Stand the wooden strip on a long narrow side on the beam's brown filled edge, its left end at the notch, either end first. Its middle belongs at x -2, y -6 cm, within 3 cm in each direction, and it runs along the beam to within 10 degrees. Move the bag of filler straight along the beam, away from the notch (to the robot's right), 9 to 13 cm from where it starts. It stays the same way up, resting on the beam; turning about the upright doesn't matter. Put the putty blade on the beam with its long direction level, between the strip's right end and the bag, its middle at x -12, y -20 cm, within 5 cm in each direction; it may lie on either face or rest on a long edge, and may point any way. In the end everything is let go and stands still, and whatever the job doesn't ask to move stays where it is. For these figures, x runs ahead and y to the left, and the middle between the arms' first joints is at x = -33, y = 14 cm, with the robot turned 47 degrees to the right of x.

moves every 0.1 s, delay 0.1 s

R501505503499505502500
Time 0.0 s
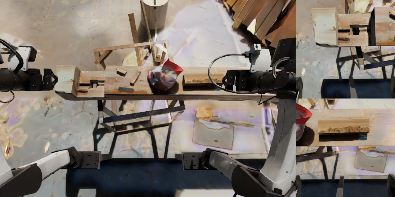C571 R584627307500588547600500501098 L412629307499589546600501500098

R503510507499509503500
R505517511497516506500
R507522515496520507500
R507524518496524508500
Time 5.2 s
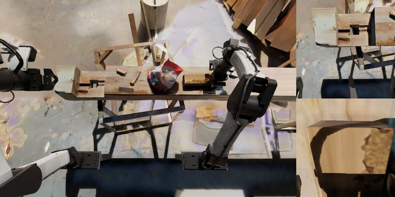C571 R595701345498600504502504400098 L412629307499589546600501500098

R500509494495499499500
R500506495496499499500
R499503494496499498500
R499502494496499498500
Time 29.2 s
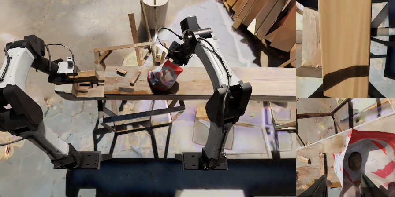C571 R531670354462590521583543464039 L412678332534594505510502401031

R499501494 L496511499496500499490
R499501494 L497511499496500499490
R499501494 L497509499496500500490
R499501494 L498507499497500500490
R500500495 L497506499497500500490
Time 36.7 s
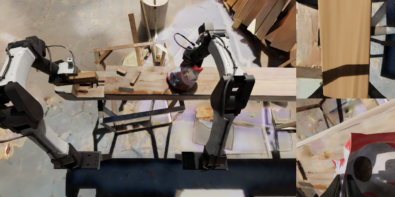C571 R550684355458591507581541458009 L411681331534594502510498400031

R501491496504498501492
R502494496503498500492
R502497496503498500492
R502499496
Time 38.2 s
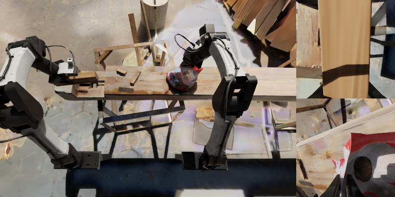C571 R550684355456589510581544461008 L411681331534594502510498400031

R503499497
R503499497
R503499497
R503499497
R502498498
R502498498
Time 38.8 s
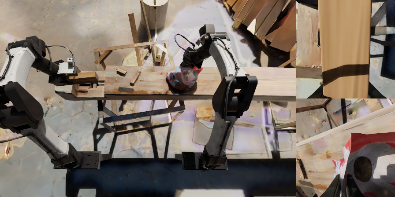C571 R549684355456589510581545462008 L411681331534594502510498400031

R502498498
R502498498
R502499499
R502498499
R502499499
R502499499
R502499499
R502499499
R502499498499501499530
R502499499499501499530
R501498499500501500521
R498497500
R497496500
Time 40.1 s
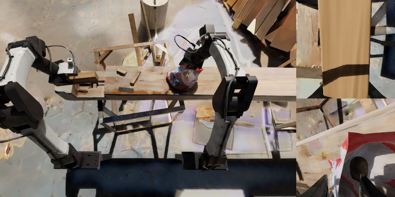C571 R551685354459591509583541461037 L411681331534594502510498400031

R497495502
R496494503501501503500
R496494503501501503500
R502480501501501503500
R509467500501501503500
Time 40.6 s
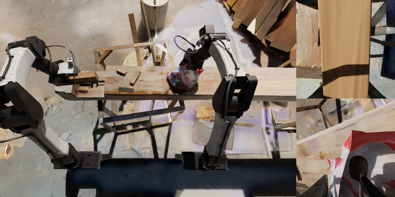C571 R551685353459591508583540461037 L411681331534594502510498400031

R517447498502500503500
R524435497502501503500
R519433491504496503500
R509438484504491502500
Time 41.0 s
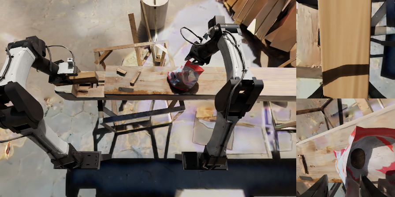C571 R559666355460591514583542464037 L411681331534594502510498400031

R487463479503484501500
R471479480503479501500
R461495483503475500500
R457496487506474500500
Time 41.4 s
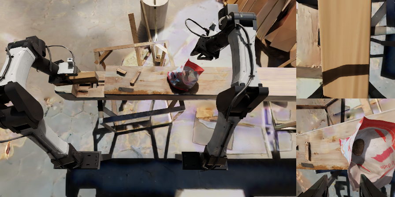C571 R555657350460591511589541481037 L411681331534594502510498400031

R458496491509474499500
R460496492511475499500
R460496495512476500500
R460497496513476500500
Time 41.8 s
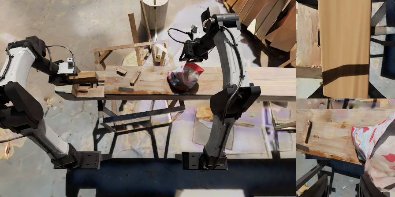C571 R543658345461592505592538509037 L411681331534594502510498400031

R458500498514476500500
R457503497514475500500
R456504498514475500500
R455505498513475501500
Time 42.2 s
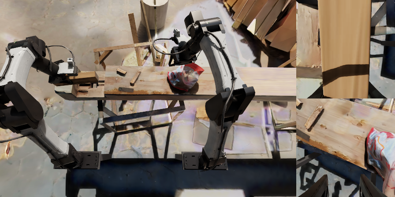C571 R530661341463593503587533537037 L411681331534594502510498400031

R455507498513475501500
R454508497512475501500
R467504500510483502500
R467505500510484502500
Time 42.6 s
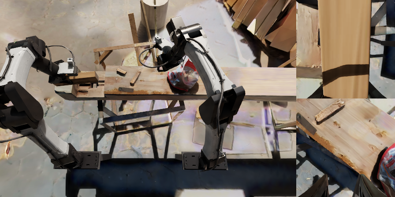C571 R518664337465594502575526561037 L411681331534594502510498400031

R465510498509483501500
R470507499507486501500
R464507497508483502500
R460513496507482501500
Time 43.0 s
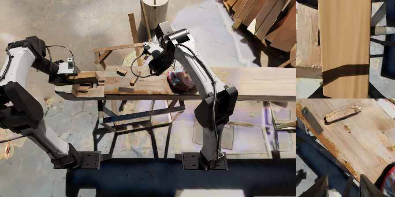C571 R510667335467594503564520574037 L411681331534594502510498400031

R467513499506485501500
R464520497505484500500
R461526497505482499500
R467527499503486500500
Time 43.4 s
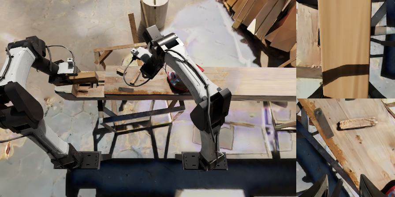C571 R501669332468595505550512586037 L411681331534594502510498400031

R463529498503484500505
R461529499504483500505
R466525501504485500500
R464529501504485501500
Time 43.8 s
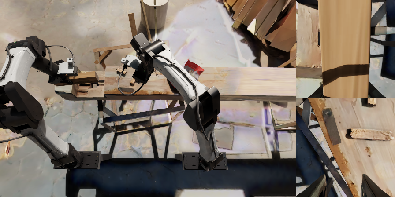C571 R492676329471596503534507594041 L411681331534594502510498400031

R467528502504487502500
R469528505505488502500
R472527505504490502500
R476525505502492502500
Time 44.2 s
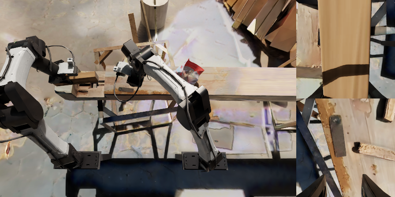C571 R486683328473596504521502598041 L411681331534594502510498400031

R479523505501494503500
R482521505501496503500
R483518505501497503500
R483518503500497503500
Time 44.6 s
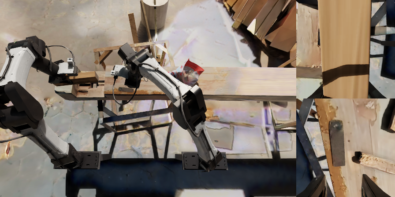C571 R483686329473596505515499599041 L411681331534594502510498400031

R484521501499497503500
R485522501498497502500
R486522501498498502500
R487520500498499502500
